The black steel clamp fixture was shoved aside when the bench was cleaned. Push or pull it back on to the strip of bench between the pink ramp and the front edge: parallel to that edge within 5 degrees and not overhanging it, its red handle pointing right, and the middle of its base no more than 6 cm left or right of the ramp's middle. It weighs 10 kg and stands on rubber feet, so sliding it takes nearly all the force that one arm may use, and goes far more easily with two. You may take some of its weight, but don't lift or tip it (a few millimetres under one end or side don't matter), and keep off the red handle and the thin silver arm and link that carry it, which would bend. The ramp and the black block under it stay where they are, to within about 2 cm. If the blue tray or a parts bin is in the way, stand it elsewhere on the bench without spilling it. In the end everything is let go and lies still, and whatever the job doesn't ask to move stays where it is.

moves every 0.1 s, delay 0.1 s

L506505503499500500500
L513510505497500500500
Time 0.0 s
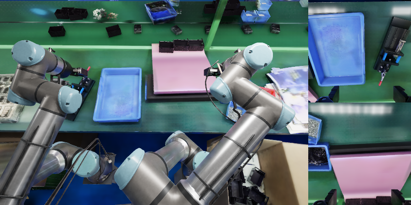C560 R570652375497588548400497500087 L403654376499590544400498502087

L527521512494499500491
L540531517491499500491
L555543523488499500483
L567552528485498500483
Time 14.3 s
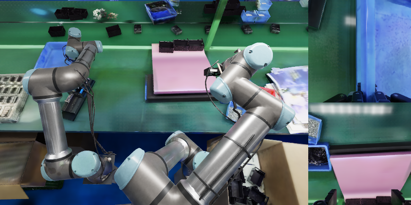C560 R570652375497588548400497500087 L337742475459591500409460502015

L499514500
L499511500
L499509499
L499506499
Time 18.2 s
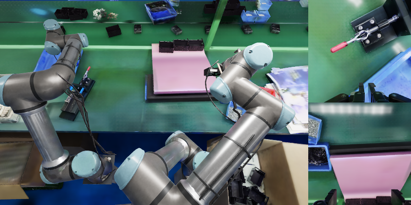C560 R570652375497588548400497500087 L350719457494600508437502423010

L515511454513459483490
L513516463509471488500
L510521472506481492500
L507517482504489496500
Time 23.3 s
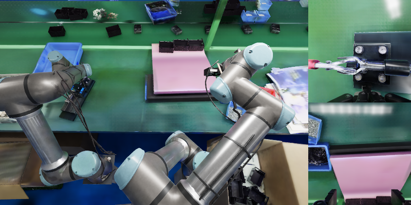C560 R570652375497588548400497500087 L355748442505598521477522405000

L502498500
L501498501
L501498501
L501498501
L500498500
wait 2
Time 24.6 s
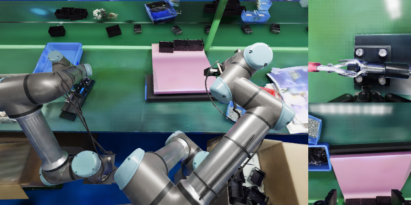C560 R570652375497588548400497500087 L356748442505598521476522405000

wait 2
L502500500
L503500500
L503500500
L503500500
L503501500
L503501500
L503501500
L503501500
L503501500
L503501500
L503501500
L503501500
L503501500
L503501500
L503501500
L503501500
L503501500
L503501500
L503501500
L503501500
L503501500
L503501500
L503501500
L503501500
L503501500
L503501500
L503501500
L503501500
L503501500
L503501500
L548496495
L593491489
L593491489
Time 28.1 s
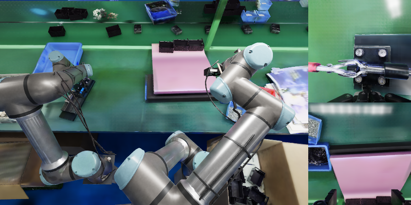C560 R570652375497588548400497500087 L357747442504598522477522405000

L500500500500500500500
L500500500
L485502502
L476504502
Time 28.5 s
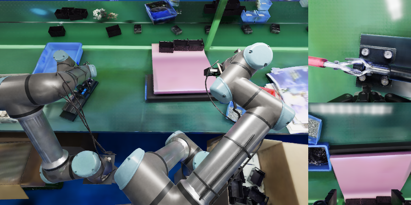C560 R570652375497588548400497500087 L363746441503598522477522405000

L476504503
L480504502
L489503501
L494502501
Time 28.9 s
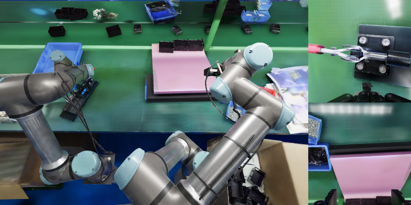C560 R570652375497588548400497500087 L358747442504598522477522405000

L497502500
hold
hold
hold
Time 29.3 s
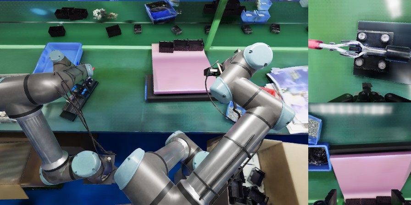C560 R570652375497588548400497500087 L357747442504598522477522405000

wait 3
L515501498499506499500
L528503495499511499500
L527503495499511499500
L522501496499509499500
L513500498500506499500
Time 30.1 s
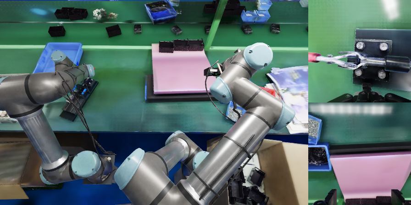C560 R570652375497588548400497500087 L361748441506598521471521407000

L507499499500503500500
L504499500
L503499500
L503499500
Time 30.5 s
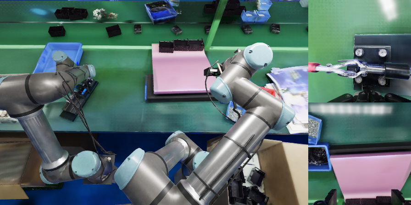C560 R570652375497588548400497500087 L363748441506598520468521408000

L503499500
L503499500
L503499500
L503499500
L503499500
L503499500
L503499500
L547494490
L592489481
L591489481
L500500500500500500500
L500500500
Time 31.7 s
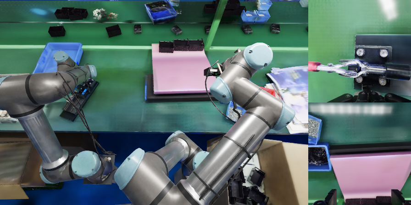C560 R570652375497588548400497500087 L365748441505598520468521407000

L492501502
L497499501
hold
hold
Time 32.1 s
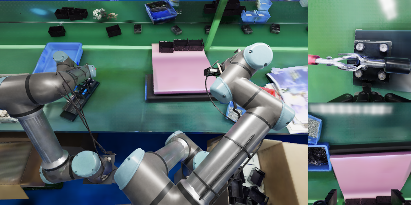C560 R570652375497588548400497500087 L364748441506598520468521408000

L505499499500502499500
L511499498500505499500
L511499498500504499500
L509499498500504499500
L506499499
L503499499
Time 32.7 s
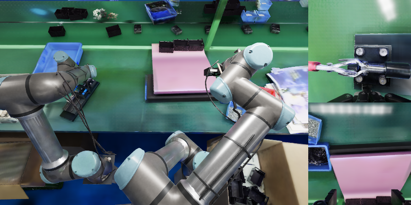C560 R570652375497588548400497500087 L366748441507598520466521408000

L502499499
L502499499
L502499499
L502499499
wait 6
L546495489
L590490478
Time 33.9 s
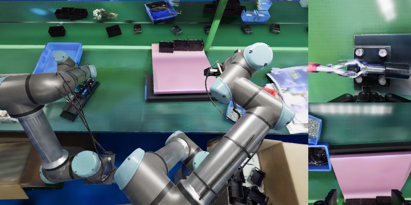C560 R570652375497588548400497500087 L366748440507598520465522409000

L590490478
L500500500
L500500500
L490501503
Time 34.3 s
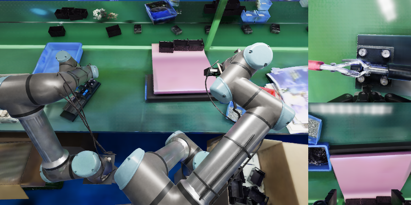C560 R570652375497588548400497500087 L369747440506598520465521409000

L485502504
L486502503
L490501502
L494501501
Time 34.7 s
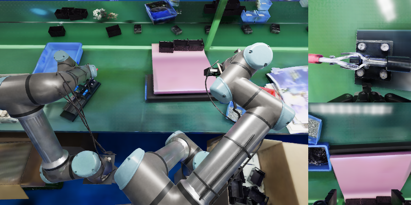C560 R570652375497588548400497500087 L366747441508598520465522409000

L497501501
L498501500
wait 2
L506501497500501501500
L513502493500503501500
L513502494500503501500
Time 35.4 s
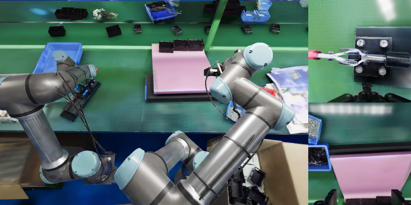C560 R570652375497588548400497500087 L365748441508598520465521409000

L511500495
L507499497
L504499499
L503499499
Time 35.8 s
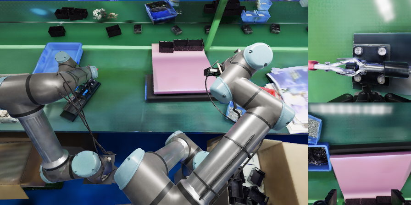C560 R570652375497588548400497500087 L368749439508598520463521410000

L502498500
L501498500
hold
hold
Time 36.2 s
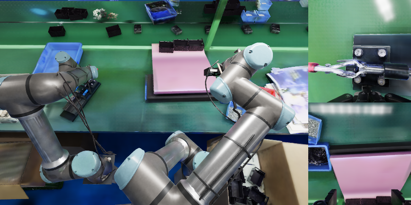C560 R570652375497588548400497500087 L368748439507598520462521410000

L544495488
L588490475
L588491475
L500500500500500500500
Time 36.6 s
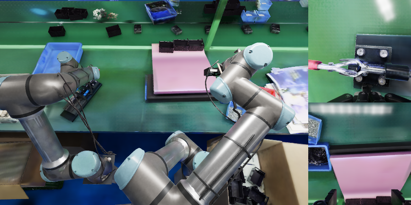C560 R570652375497588548400497500087 L371747439506598520462521410000

L500500500
L489502502
L484503503
L487503502
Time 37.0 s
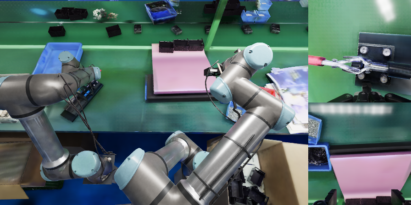C560 R570652375497588548400497500087 L373746439506598521462521410000

L491503501
L495503501
L497502500
L498502500
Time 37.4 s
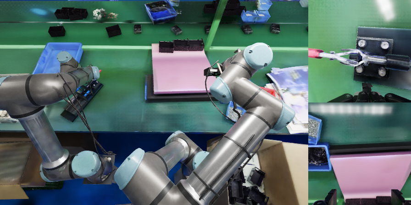C560 R570652375497588548400497500087 L371747439506598521462521410000

L498502500
L499502500
hold
L507503497499505499500
L515505494499509498500
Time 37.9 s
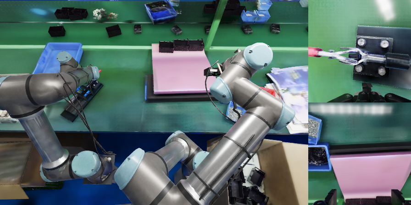C560 R570652375497588548400497500087 L370747439506598520462521410000

L515504494499509498500
L513504495499507498500
L509502496500504499500
L505501498
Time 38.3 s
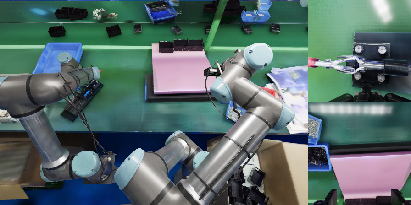C560 R570652375497588548400497500087 L373748438509598519458521412000

L504500499
L502499500
L502499500
hold
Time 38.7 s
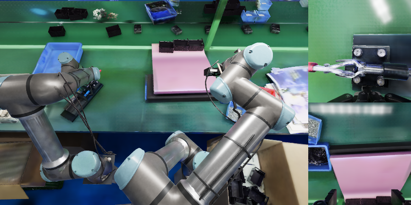C560 R570652375497588548400497500087 L374749438510598519456521413000

hold
L544494484
L587490469
L500500500
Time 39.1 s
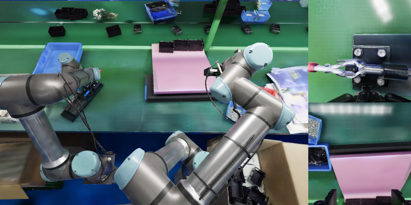C560 R570652375497588548400497500087 L374748438509598520456522413000

L500500500
L491502502
L486503502
L489503502
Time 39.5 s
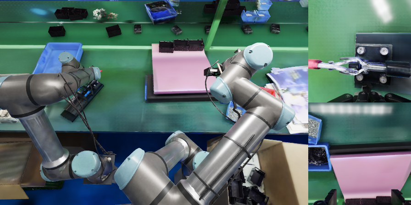C560 R570652375497588548400497500087 L375748438509598520456522413000

L491502502
L494502501
L496502500
L497501500
